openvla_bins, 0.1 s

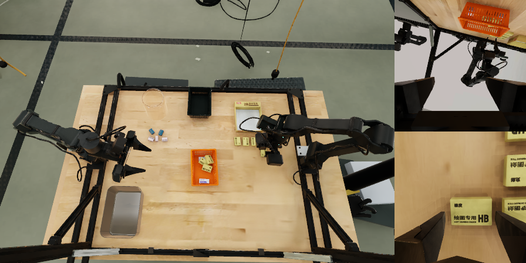R 305 86 1036, -16 48 86, 3 -87 49, 45. L -185 102 836, 96 24 12, 12 -78 62, 80. Camera 1009, 0 -40 -92

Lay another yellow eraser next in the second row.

128 127 125 128 128 128 144 128 128 128 128 128 128 255
